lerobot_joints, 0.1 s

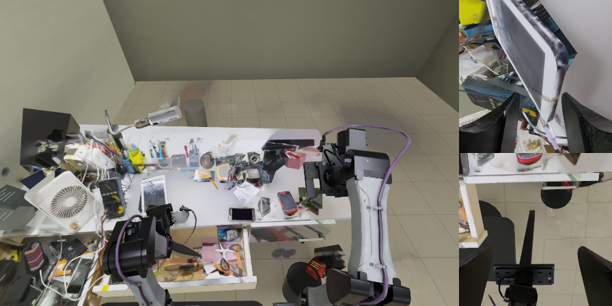R joints -12 86 109 -87 -6 -10, 275 -277 304, 46 1 -89, -1 -100 -1, 87. L joints 7 104 22 57 -10 85, 378 343 41, 86 28 -42, -39 -13 -91, 43. Camera -88 14 886, 69 -1 -73, -3 -100 -1
{"right_j1.pos": -12.2, "right_j2.pos": 85.9, "right_j3.pos": 109.5, "right_j4.pos": -86.9, "right_j5.pos": -5.7, "right_j6.pos": -9.6, "right_grip.pos": 100, "left_j1.pos": 7.1, "left_j2.pos": 104.0, "left_j3.pos": 22.0, "left_j4.pos": 56.9, "left_j5.pos": -9.8, "left_j6.pos": 85.1, "left_grip.pos": 50}

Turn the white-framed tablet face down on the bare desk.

{"right_j1.pos": -12.2, "right_j2.pos": 85.9, "right_j3.pos": 109.5, "right_j4.pos": -86.9, "right_j5.pos": -5.7, "right_j6.pos": -9.6, "right_grip.pos": 100, "left_j1.pos": 7.7, "left_j2.pos": 107.0, "left_j3.pos": 25.1, "left_j4.pos": 55.9, "left_j5.pos": -9.0, "left_j6.pos": 85.3, "left_grip.pos": 51}
